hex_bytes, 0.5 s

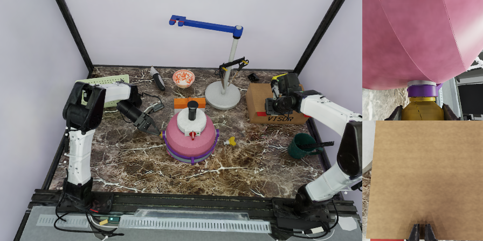R 393 755 578, 2 86 51, 100 -1 -2, 5. L -95 767 460, 78 32 -54, 1 -87 -49, 41. Camera 863, 0 83 56, 100 0 0

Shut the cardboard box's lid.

7F97F7809800800800F68800800800800800800A96
